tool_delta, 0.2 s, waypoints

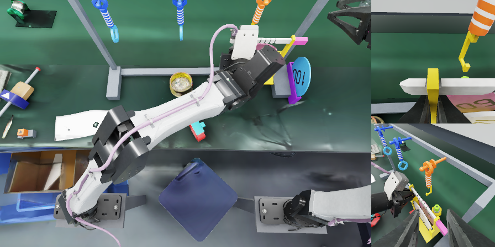R 305 342 345, -71 38 59, 63 -3 77, 31. L 138 515 390, 5 37 93, 100 -3 -4, 7. Camera 715, -1 95 30, 100 2 0

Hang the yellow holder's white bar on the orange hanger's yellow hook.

R500500500500500500501 L500487502506498504493
